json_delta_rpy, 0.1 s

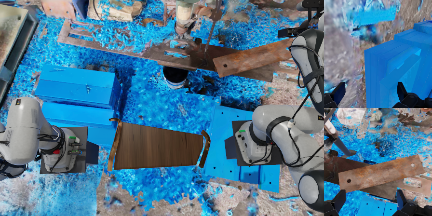R 343 -559 376, 44 0 -90, 0 -100 0, 89. L 45 789 -388, 61 -47 -64, 69 -7 72, 90. Camera -175 -17 1163, 28 -1 -96, -4 -100 0

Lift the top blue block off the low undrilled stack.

{"left": {"position": {"x": 0.4, "y": -10.9, "z": 7.9}, "rotation": {"roll": 0.0, "pitch": -0.2, "yaw": 0.0}}}
